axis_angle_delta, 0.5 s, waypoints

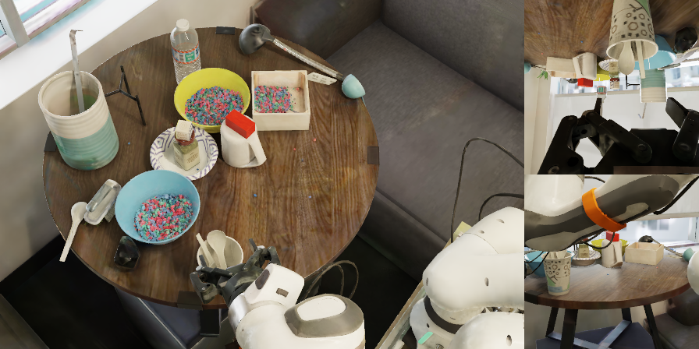R 364 303 203, 74 -48 -47, 53 84 -1, 88. Camera -8 696 1284, 33 -43 -84, -79 -61 1

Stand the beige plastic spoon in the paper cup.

done
